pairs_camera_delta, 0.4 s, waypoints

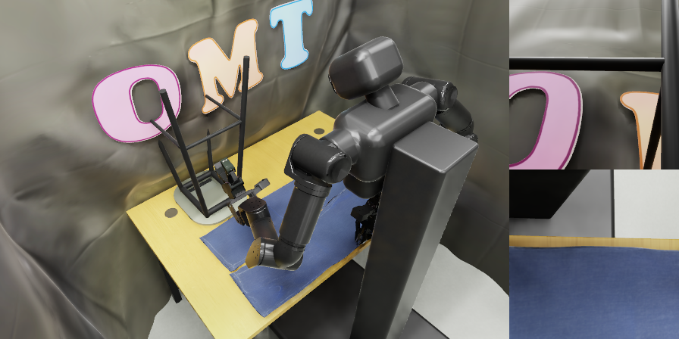R 406 272 1442, -26 86 44, -59 -50 63, 10. L -124 -27 1365, -48 -88 -3, -39 18 90, 70. Camera 1208, -7 -75 -66

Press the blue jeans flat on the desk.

R: position x=+0 y=-1 z=-2 rotation rx=+0.0 ry=+0.0 rz=+0.1 grip=-10 | L: position x=+0 y=+0 z=+0 rotation rx=+0.1 ry=+0.0 rz=+0.0
